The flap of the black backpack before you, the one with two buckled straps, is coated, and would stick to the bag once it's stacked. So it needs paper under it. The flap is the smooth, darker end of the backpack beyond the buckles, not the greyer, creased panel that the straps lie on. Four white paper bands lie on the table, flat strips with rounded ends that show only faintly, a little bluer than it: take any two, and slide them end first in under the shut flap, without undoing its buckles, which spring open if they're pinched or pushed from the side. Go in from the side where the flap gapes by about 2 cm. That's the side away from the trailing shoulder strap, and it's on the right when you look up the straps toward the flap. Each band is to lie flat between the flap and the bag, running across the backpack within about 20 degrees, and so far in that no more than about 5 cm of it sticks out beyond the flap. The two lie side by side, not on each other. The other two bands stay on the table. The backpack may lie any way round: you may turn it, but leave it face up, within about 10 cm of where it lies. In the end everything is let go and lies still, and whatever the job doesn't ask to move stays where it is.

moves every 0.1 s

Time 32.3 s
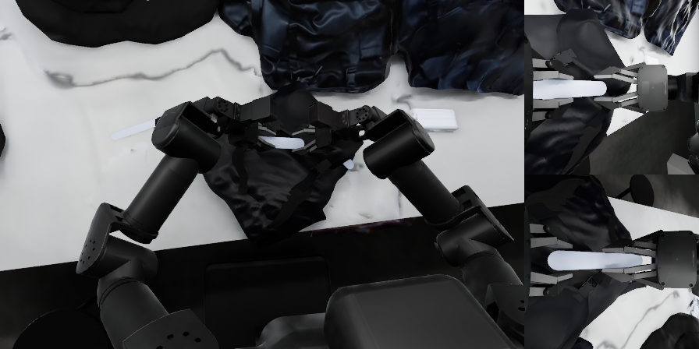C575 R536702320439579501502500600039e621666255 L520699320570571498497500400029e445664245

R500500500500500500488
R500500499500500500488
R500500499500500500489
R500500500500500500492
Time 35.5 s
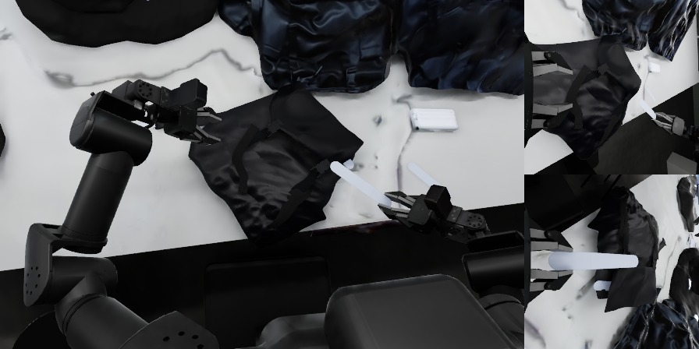C575 R599707281444571542559498581028e638657175 L485686321571571499498500400046e429654238

R555527462500517502500
R539534474499510501500
R524539485498505500500 Le495493501
R507531496 Le495493501
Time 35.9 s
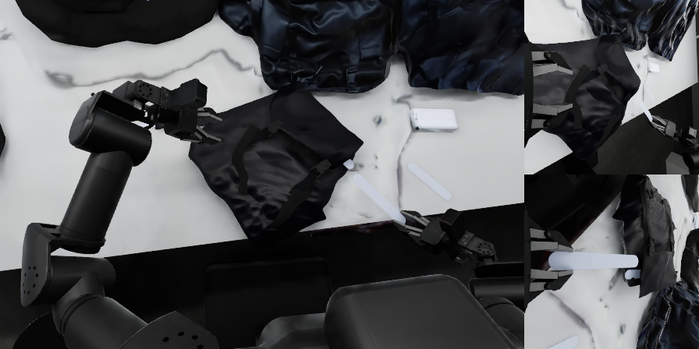C575 R613720272449571548569500573028e631653164 L485686321571571499498500400046e428653238

R499522502 L498501500
R497509504
R499503502
hold
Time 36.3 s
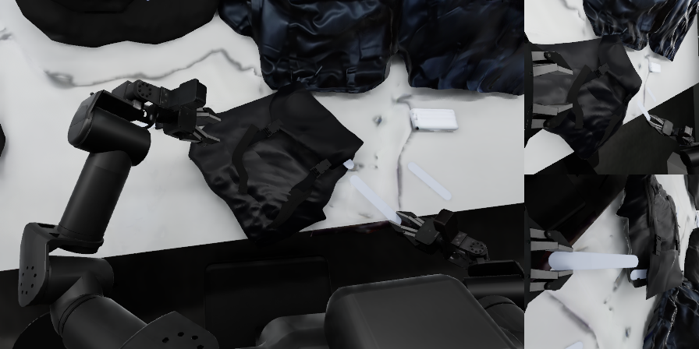C575 R612724273449571548569500572028e630655166 L485687321570571499498500400046e428653238

hold
hold
hold
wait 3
R496500503499500498500
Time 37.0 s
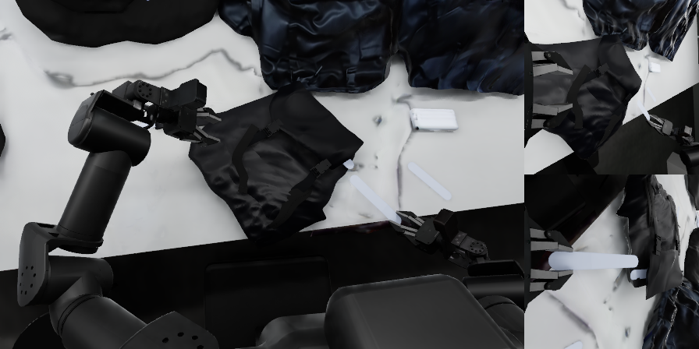C575 R612724273450572548569500572028e630655166 L485687321570571499498500400046e428653238

R493500507497500497500
R486498513
R483498517
R478498521
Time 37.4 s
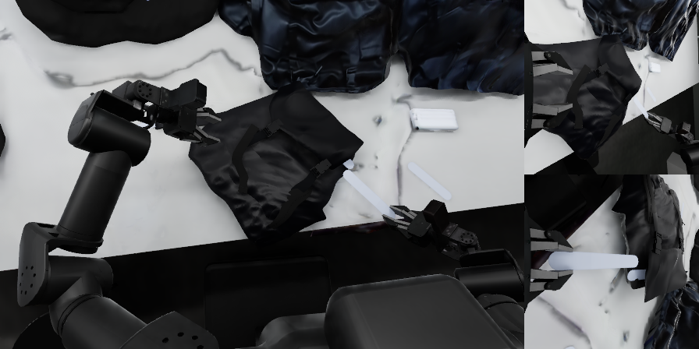C575 R608724277451574546569500572028e631658169 L485687321570571499498500400046e428653238

R474498524
R472497527
R472497527
R472497527
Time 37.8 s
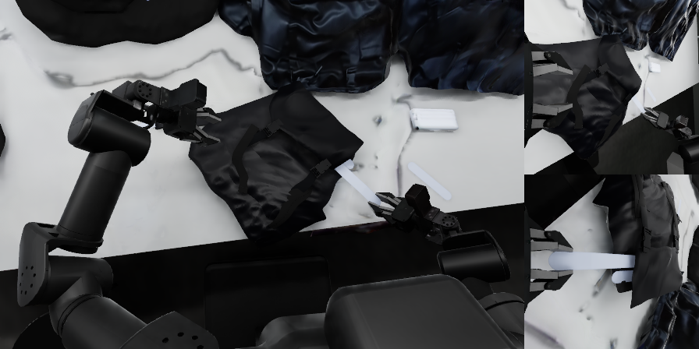C575 R597724287451574546569500572028e631665179 L485687321570571499498500400046e428653238

R472498527
R472498527
R472498527
R472498527500499499500
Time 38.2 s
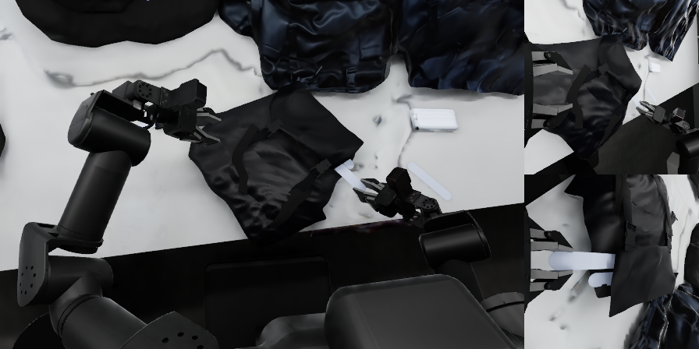C575 R586724297452574546569500573028e629672191 L485687321570571499498500400046e428653238

R472498527
R475498524
R478499520499500500500
R484499515
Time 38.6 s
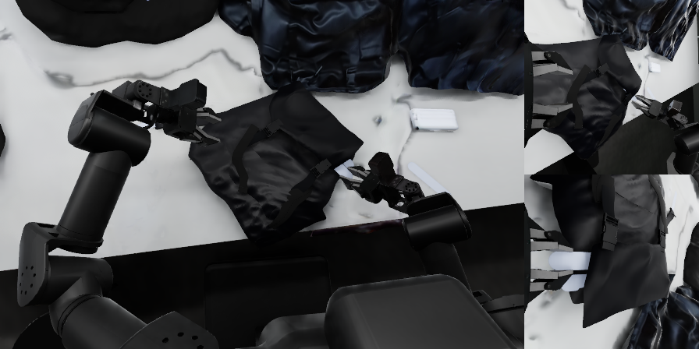C575 R577724306452575545568499573028e626676202 L485687321570571499498500400046e428653238

R487498512
R493500506
R497500501
hold
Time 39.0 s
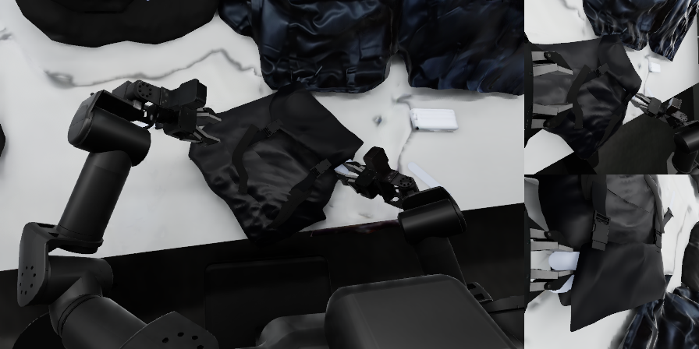C575 R575724308452575545568499573028e624678205 L485687321570571499498500400046e428653238

hold
R500500499500500500514
R500500499500500500511
R499500500500500500508
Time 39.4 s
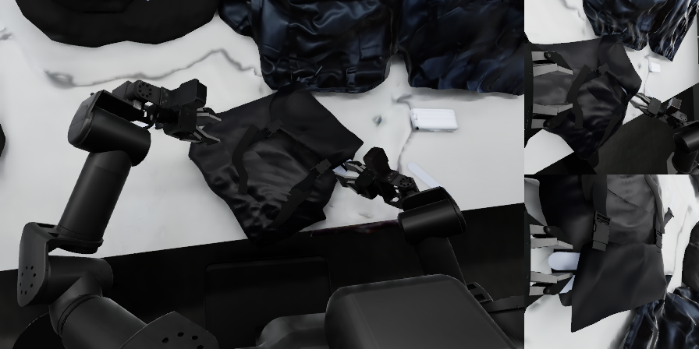C575 R575724308452575545568499573038e624678205 L485687321570571499498500400046e428653238

hold
hold
hold
R508495493
R515491485
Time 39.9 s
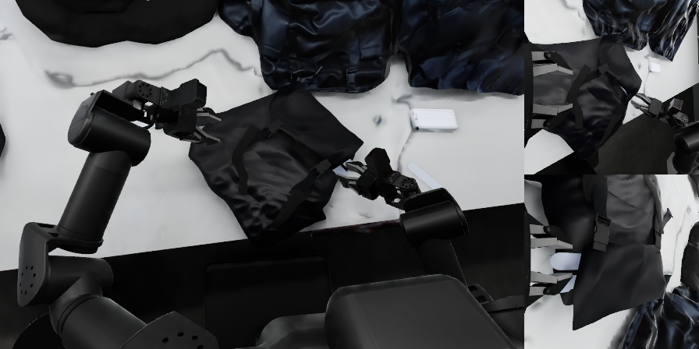C575 R577723306452575546568499573039e625677203 L485687321570571499498500400046e428653238

R524484476
R528477472
R527475474
R524476477
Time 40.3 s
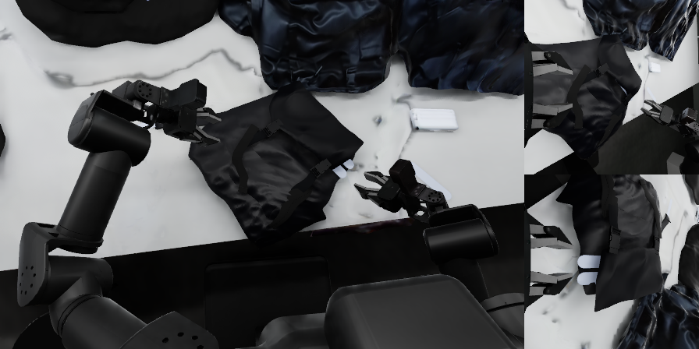C575 R586713297452575546568499573039e631672193 L485687321570571499498500400046e428653238

R517481484
R512487490
R505494494
R502498497
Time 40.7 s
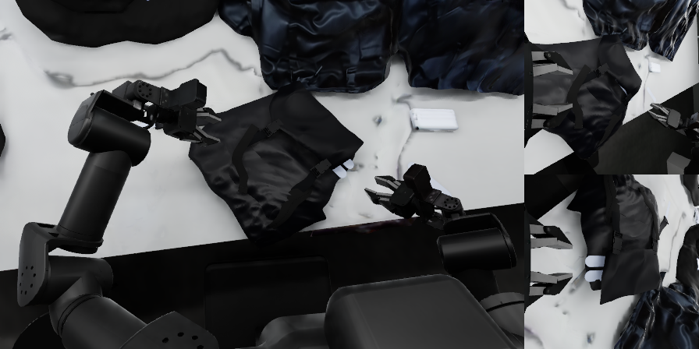C575 R590709294452575546569499573039e633669189 L485687321570571499498500400046e428653238

hold
hold
hold
hold
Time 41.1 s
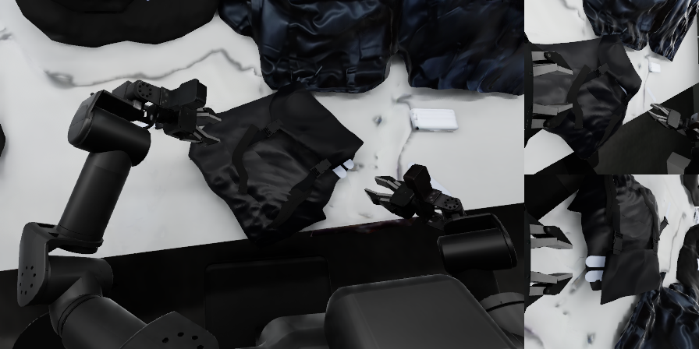C575 R590709293452575546568499573039e633669189 L485687321570571499498500400046e428653238

hold
hold
hold
hold
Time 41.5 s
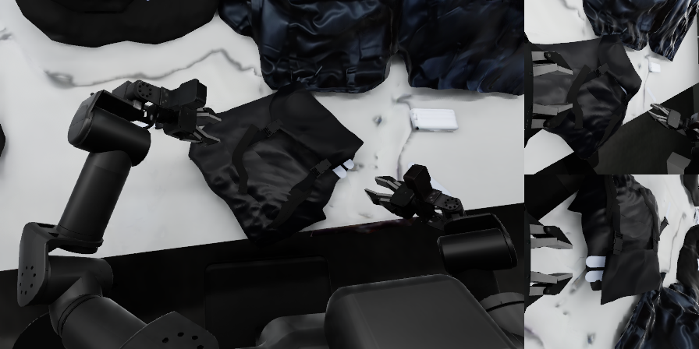C575 R590709293452575545568499573039e633669189 L485687321570571499498500400046e428653238

hold
hold
hold
hold
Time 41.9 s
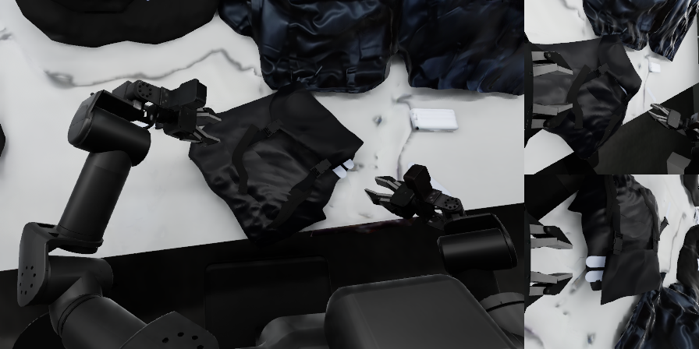C575 R590709293452575545568499573039e633669189 L485687321570571499498500400046e428653238

done
